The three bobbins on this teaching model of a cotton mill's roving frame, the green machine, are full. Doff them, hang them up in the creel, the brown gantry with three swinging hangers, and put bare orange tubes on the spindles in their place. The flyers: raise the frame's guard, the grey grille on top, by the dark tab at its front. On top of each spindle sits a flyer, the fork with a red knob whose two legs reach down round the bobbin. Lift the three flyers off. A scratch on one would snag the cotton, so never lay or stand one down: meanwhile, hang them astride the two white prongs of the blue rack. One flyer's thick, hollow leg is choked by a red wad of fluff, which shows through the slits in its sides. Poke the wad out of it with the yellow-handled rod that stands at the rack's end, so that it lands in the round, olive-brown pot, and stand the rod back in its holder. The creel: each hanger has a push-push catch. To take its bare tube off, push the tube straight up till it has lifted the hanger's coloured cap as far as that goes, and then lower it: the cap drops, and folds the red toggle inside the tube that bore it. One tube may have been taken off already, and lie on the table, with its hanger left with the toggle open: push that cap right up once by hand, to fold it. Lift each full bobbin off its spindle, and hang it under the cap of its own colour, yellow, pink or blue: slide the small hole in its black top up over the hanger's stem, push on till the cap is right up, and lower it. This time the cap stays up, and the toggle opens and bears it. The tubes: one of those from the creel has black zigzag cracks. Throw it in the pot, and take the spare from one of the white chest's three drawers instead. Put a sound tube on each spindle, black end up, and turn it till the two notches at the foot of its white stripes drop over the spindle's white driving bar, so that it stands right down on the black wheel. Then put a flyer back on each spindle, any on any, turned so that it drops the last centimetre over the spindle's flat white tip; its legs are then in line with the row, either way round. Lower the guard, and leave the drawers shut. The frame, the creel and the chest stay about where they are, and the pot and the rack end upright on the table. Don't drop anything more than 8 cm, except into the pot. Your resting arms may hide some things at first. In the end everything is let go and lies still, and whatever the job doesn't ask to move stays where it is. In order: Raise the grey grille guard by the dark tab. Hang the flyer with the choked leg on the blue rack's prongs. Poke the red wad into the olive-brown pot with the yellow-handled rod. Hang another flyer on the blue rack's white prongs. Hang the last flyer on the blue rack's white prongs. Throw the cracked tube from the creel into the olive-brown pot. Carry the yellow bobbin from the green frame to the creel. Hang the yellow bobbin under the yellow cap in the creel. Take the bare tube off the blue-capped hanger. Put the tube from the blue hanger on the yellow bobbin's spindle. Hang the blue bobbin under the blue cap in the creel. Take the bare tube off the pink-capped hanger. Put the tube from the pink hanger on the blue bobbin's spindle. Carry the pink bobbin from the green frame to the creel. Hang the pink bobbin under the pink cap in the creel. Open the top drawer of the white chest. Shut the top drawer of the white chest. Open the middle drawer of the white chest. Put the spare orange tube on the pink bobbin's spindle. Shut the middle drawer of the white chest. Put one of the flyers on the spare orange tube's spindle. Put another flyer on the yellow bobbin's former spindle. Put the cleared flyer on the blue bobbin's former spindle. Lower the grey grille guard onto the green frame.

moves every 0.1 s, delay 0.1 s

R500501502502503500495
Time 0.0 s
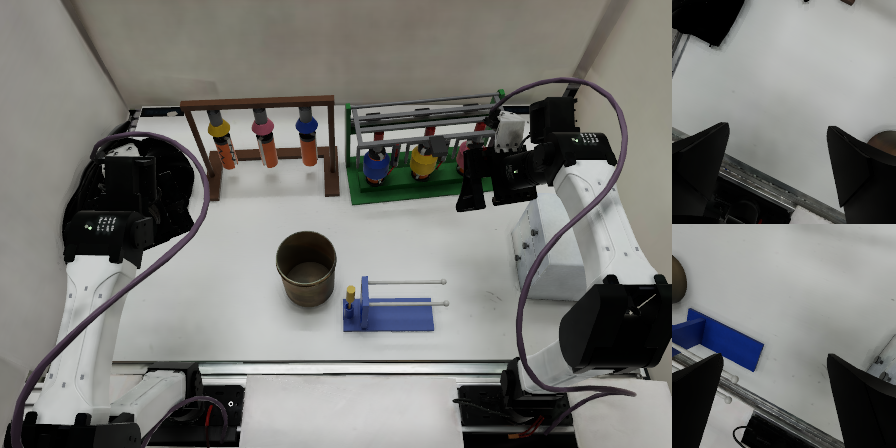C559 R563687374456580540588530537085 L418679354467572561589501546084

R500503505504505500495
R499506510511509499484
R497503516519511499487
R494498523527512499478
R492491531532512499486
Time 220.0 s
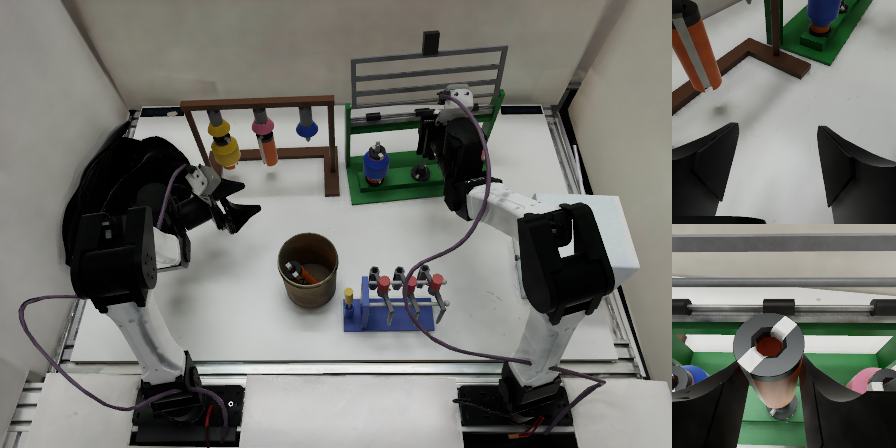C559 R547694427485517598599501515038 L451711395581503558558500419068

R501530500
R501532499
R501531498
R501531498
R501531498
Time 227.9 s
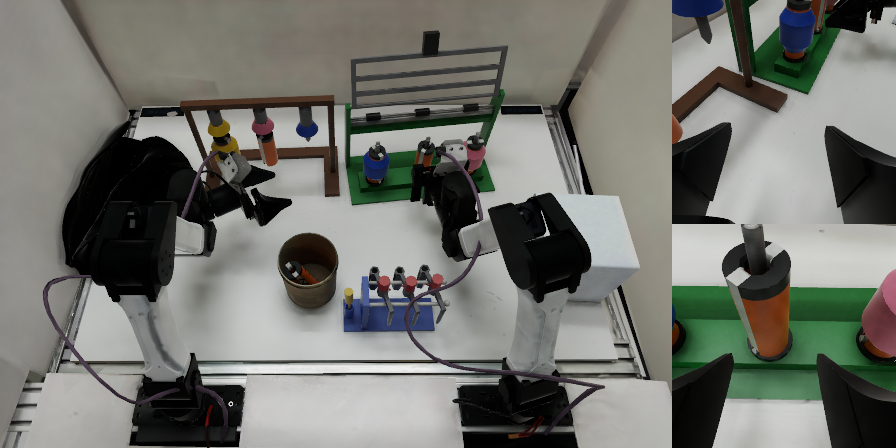C559 R551722416486521597599499514068 L472709399588501547547497412080

R496478493505500502500 L540509519502499501500
R496479496505500502500 L527507516502497501500
R496478498505500502500 L527506517501497501500
R495478500505500502500 L528507518
R495479500505500502500 L535507521501498502500
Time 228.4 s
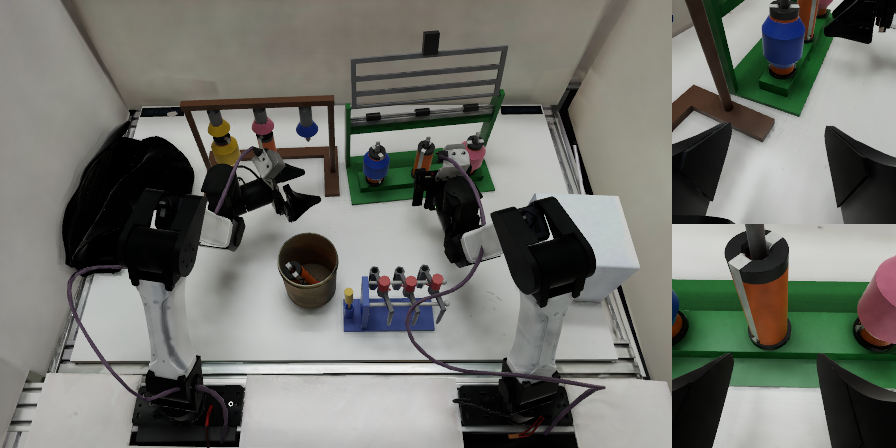C559 R551722414486521597599499514068 L485711405588500547547498412080

R495479500505500502500 L541511520499500502500
R495479500505500502500 L540513518498500502500
R496481500504500502500 L526512514498499502500
R498487501503501501500 L521512512498499503500
R501497501 L519511511498499503500
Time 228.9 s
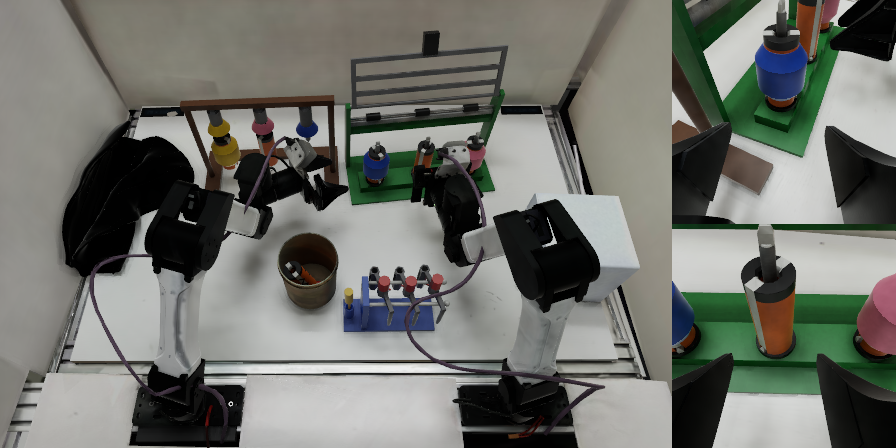C559 R550715414485516598599500515068 L500714411589500545545499411080

R501503500 L517508511
R501505500 L518509509
R500505500 L516511506
R500505500 L514510507
R500505500 L512508506
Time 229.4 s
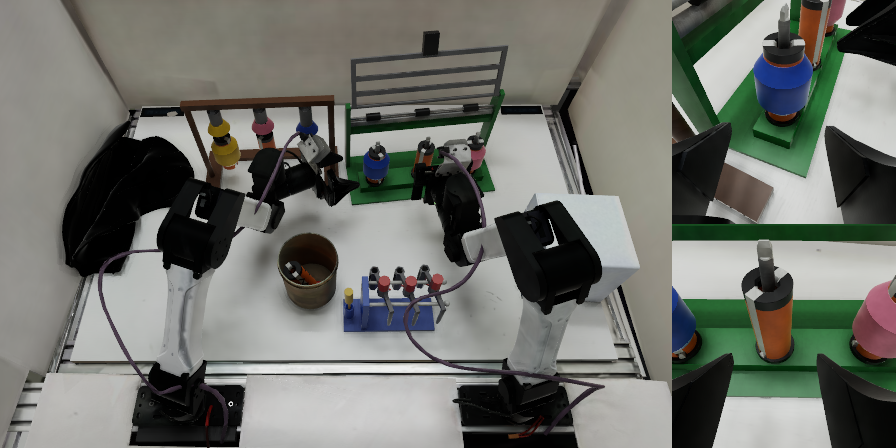C559 R550715414486515598599500514068 L506715415589501546546499411080

R499504500 L510507504
R499504500 L510506503
R499504500 L510506502500501502500
R500504500 L511507502
R500504500 L510507501
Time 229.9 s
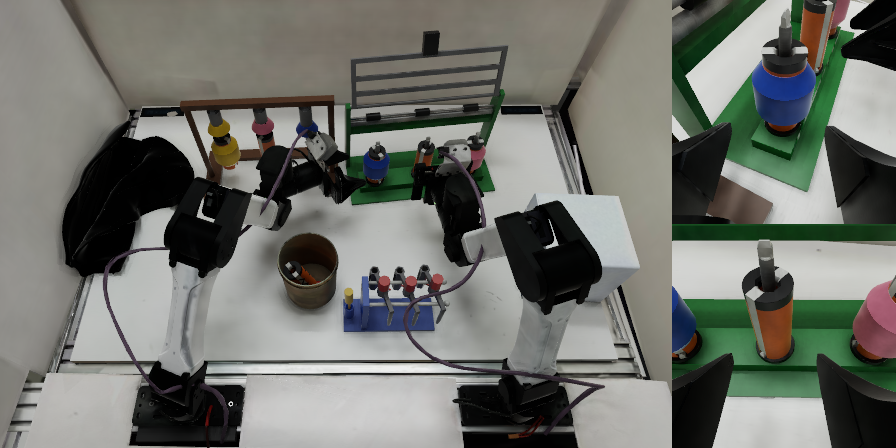C559 R550715414486515598599500514068 L509715417589501545545499411080

R500504500 L507507500
R500504500 L505506499
R500503500 L503505500
L502504500
L502504500
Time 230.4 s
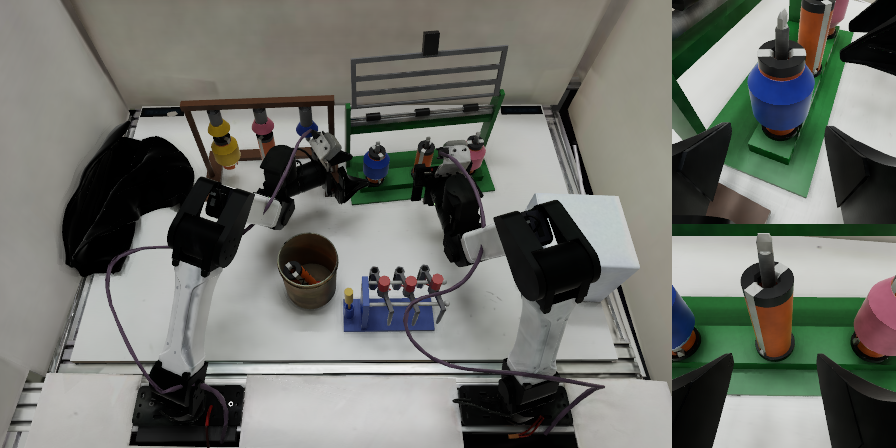C559 R550716414486516598599500514068 L510716417589502545545498411080

L502504499
L502504499
L502503499
L502502499
hold
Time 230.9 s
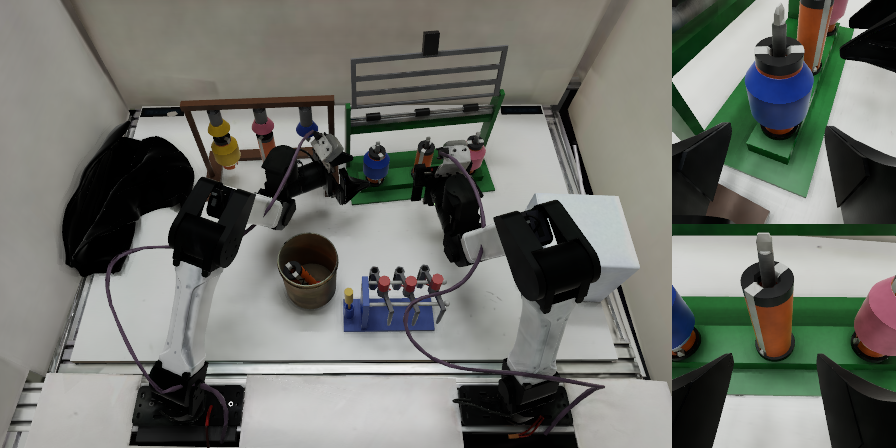C559 R550716414486516598599500514068 L511717417589503545545499411080

hold
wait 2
L504500504
L509500508500499500500
L516502511
L520505510
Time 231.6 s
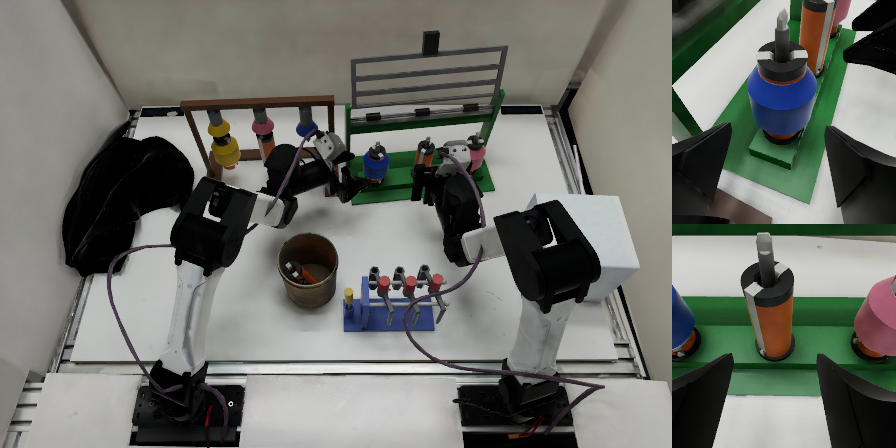C559 R550716414486516598599500514068 L513716419589502545545500411080

L518506507
L514507506
L510505506
L509503506
L508502505
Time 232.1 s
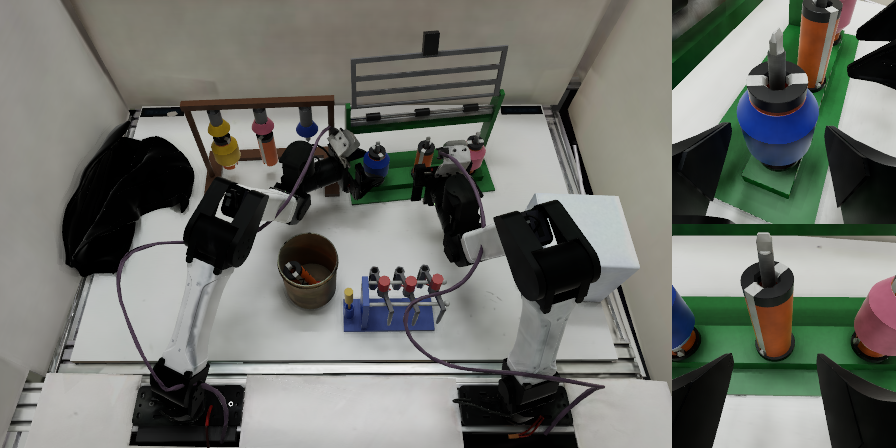C559 R550716414486516598599500514068 L520718422589503545545500411080

L507503503
L507503503
L507503503
L507502503
L505502501
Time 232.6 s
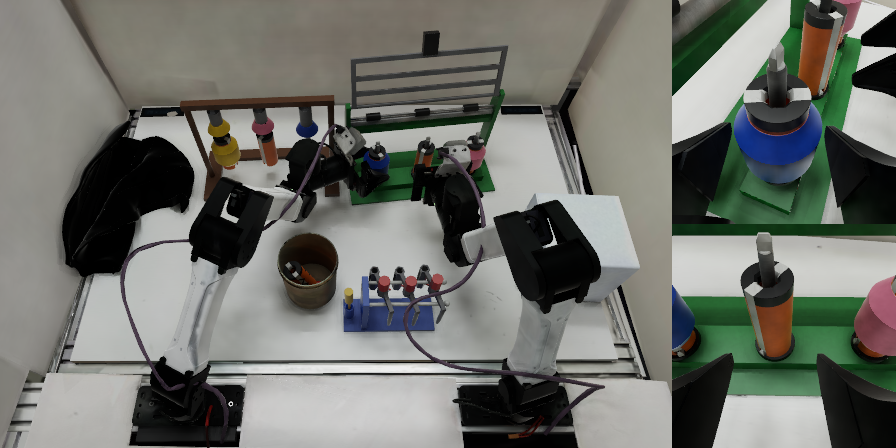C559 R550716414486516598599500514068 L523719423589503545546500411080

L502501500499501500500
hold
hold
hold
hold
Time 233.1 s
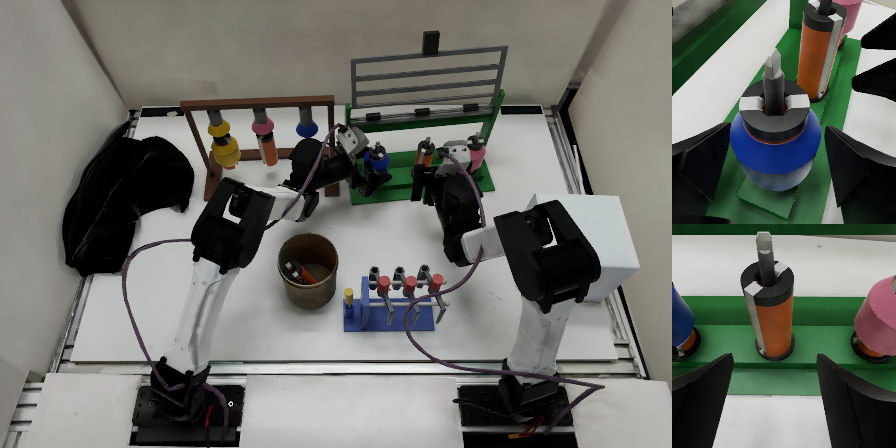C559 R550716414486516598599500514068 L524719423589503545545500411080

L499501500500500500460
L499500500500500500460
L500500500500500500460
L499500500500500500460
L500500500500500500460
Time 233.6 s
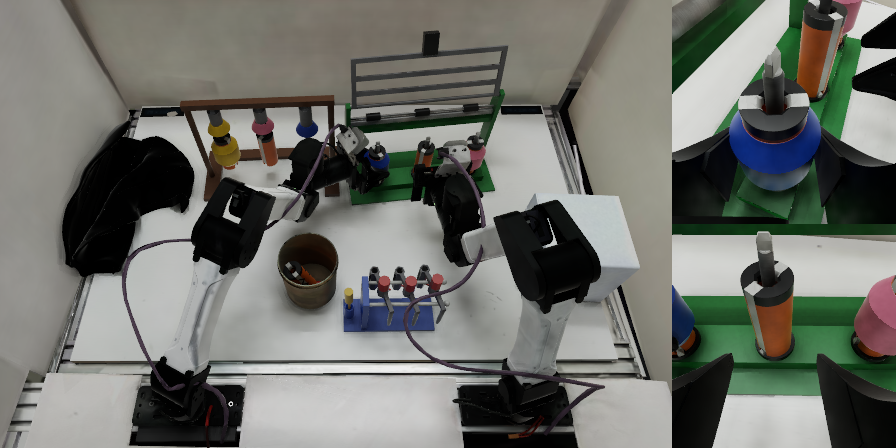C559 R550716414486516598599500514068 L524719423589503545545500411059

L500500500500500500460
hold
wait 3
L500496500501500499508
L500493500502500499500
L500487500503500498500
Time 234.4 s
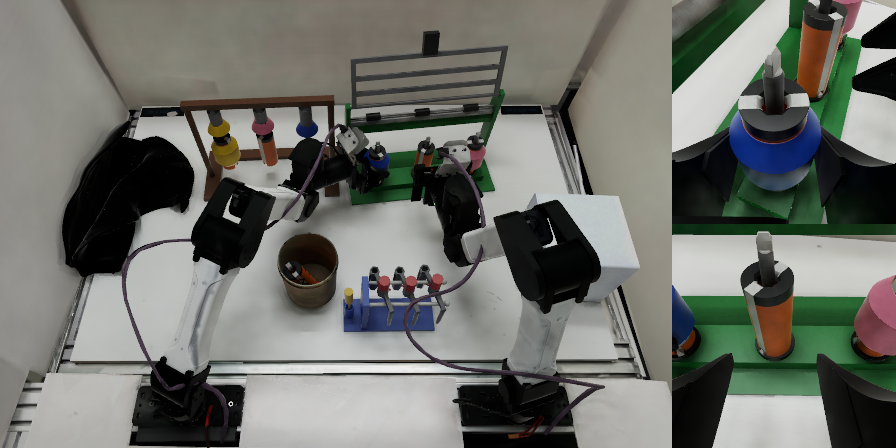C559 R550716414486516598599500514068 L524719423589503545545500411060

L500482500504500498500
L500480499504500498500
L500477499504500498500
L500477499504500498500
L500478500504500498500
L500478500504500498500
L500477500504500498500
L500478499504500498500
L500478499504500498500
L500478499504500498500
L500479500503500498500
L499483499503500498500
L499491499
hold
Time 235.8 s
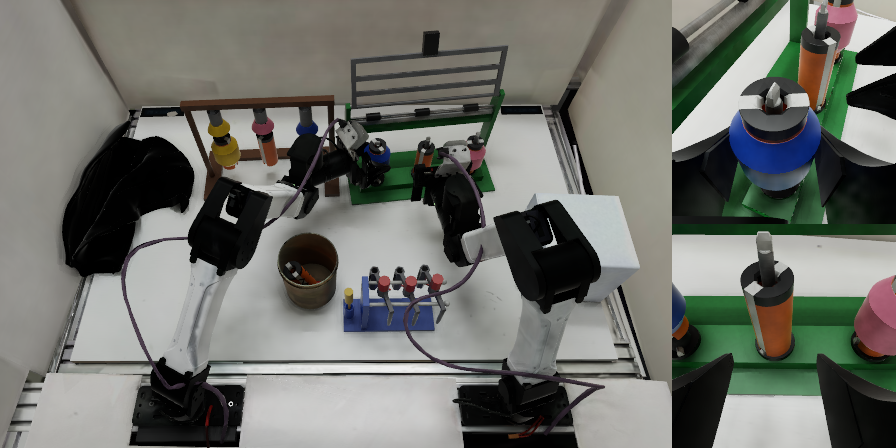C559 R550716414486516598599500514068 L524712423589500545545502411060

L500507499
L499509499
L499508499
L500508499
L500507499
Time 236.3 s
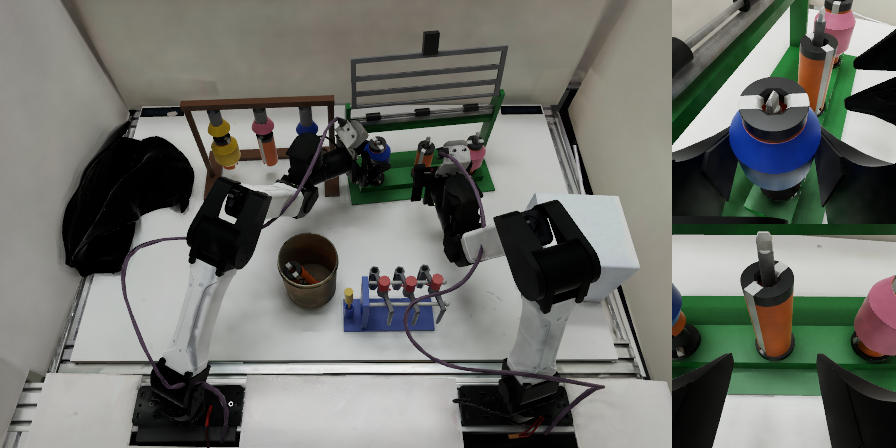C559 R550716414486516598599500514068 L524712423589500545545502411060

L500505500
L500506500
L500506500
L500506500
L500506500
L500506500
L501506500
L500506500
L500505500
L500505500
L500503500
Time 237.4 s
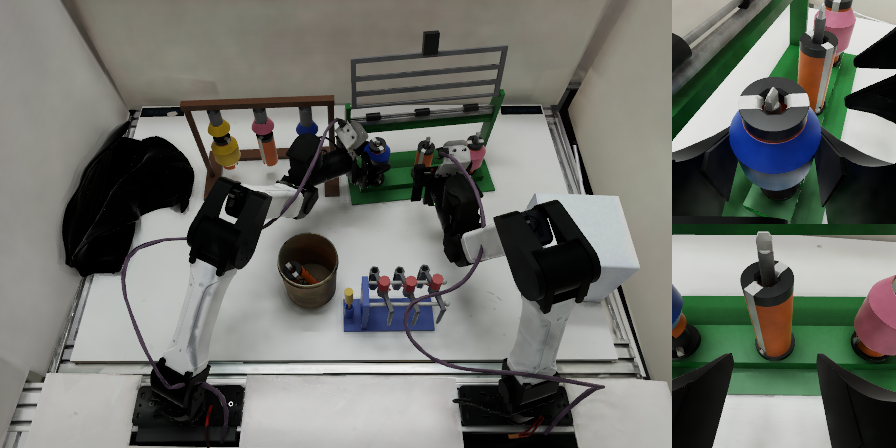C559 R550716414486516598599500514068 L524713423589500545545502411060

hold
hold
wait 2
L500493500500500501490
L500487499
L500471499499500501490
